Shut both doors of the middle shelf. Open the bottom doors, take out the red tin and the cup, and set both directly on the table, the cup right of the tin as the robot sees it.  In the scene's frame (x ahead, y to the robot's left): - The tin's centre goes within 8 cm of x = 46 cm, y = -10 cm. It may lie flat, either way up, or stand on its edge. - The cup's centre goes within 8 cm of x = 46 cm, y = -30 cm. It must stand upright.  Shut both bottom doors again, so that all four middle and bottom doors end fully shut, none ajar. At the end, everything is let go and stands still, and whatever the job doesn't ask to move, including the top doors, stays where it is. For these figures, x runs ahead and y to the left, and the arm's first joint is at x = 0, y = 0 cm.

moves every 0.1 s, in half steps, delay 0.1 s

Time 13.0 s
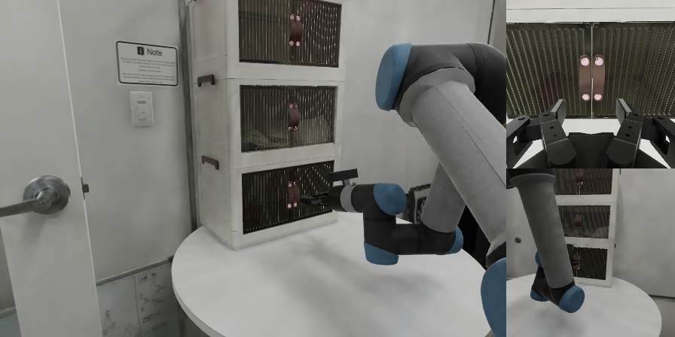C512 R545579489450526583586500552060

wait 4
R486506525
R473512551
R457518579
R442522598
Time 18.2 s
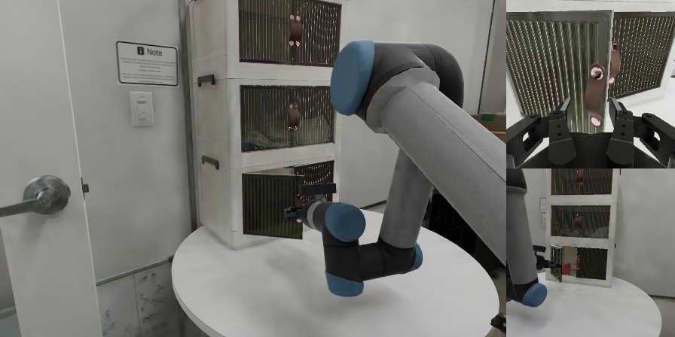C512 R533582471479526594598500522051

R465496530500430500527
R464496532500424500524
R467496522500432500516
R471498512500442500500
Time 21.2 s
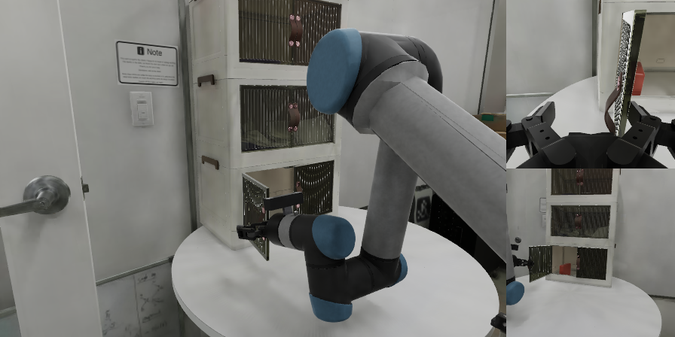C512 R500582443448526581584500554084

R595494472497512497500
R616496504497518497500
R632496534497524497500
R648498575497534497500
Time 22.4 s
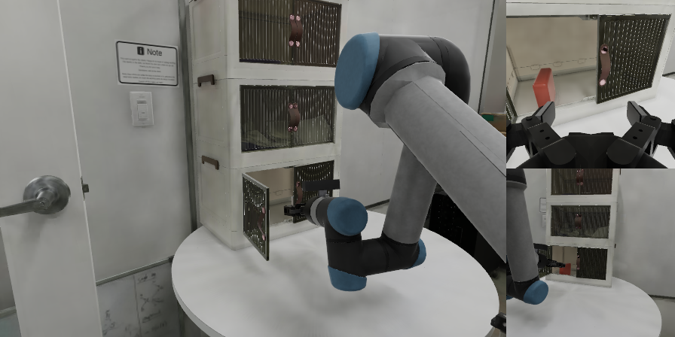C512 R538580476487527595599500514084

R523512713503548500500
R524512687500536500500
R526512664500524500500
R524512636500514500500
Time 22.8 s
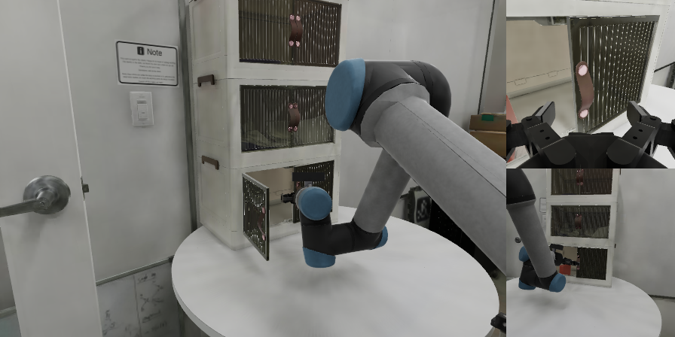C512 R541581504507526596600500492084

R526512616499508499500
R522512581
R517512553
R525514511
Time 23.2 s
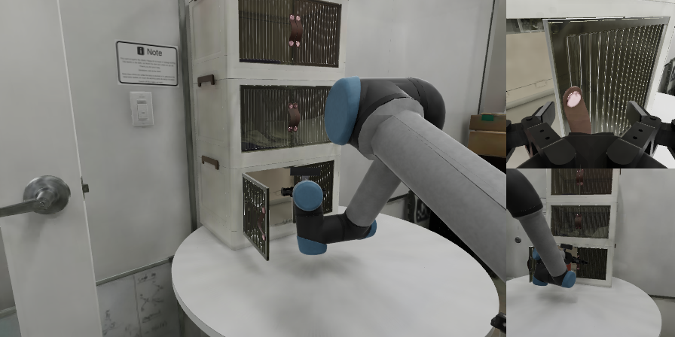C512 R543580516510525596599500489084

R533514478
R553514443
R569510419
R597506402500498500500
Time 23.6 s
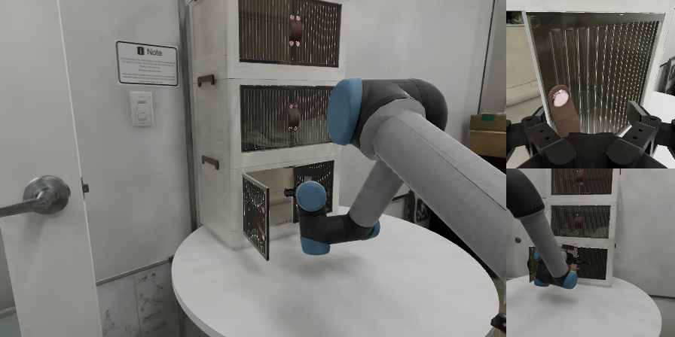C512 R547582513511526596599500489084

R622502392500496500500
R648500399500490500500
R669500409500484500500
R683498435500482500500
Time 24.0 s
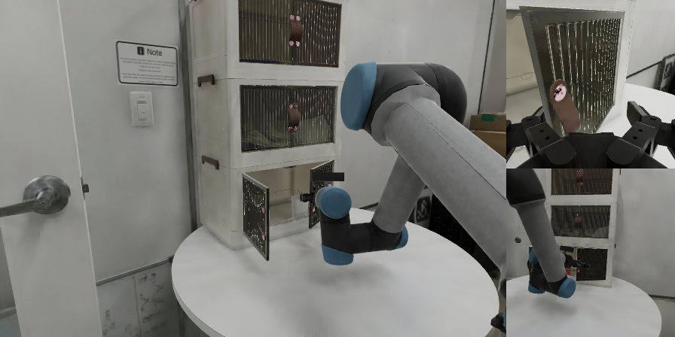C512 R562582501508526596600500492084

R693498454500480500500
R699498484500484500500
R701498505500488500500
R695498531500492500500
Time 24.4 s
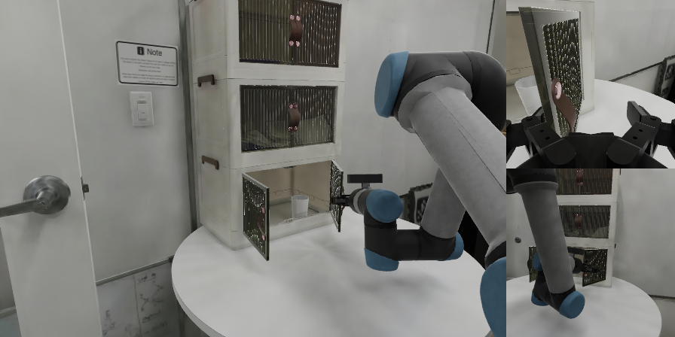C512 R585582497501526596600500499084

R689500552
R659500558
R633502561
R568508528497498500500
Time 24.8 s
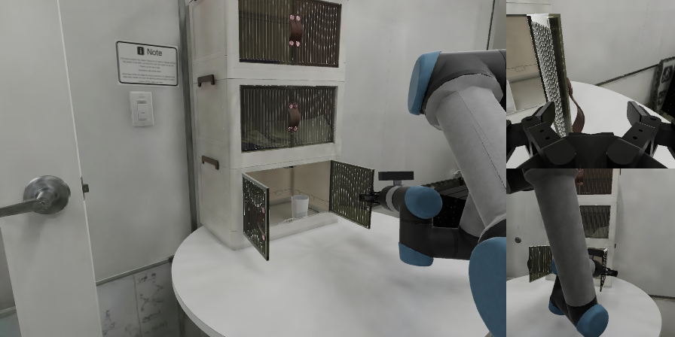C512 R606581503499526597600500501084

R511512494494494500500
R443518450490490499500
R393522416487486499500
R348526419484482500500
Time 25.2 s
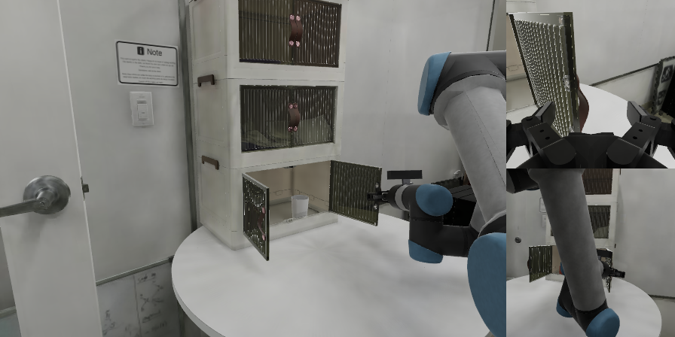C512 R606582501496528596600500504084

R317530429483480498500
R298534463483480498500
R287538490481480497500
R284540515484480497500
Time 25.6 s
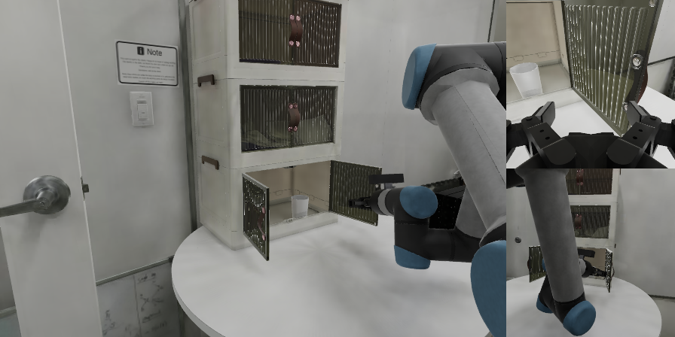C512 R584586494488535593599500512084

R285540529484482497500
R312538531486484498500
R339536528487486497500
R389530520490492499500
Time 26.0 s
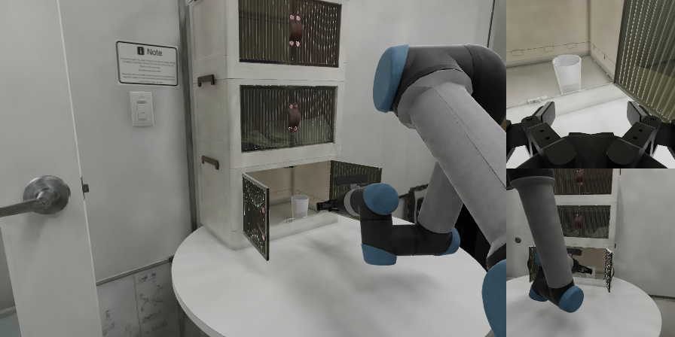C512 R560589497482540590598500520084

R431524511493494499500
R462518507
R482516503
R492514501
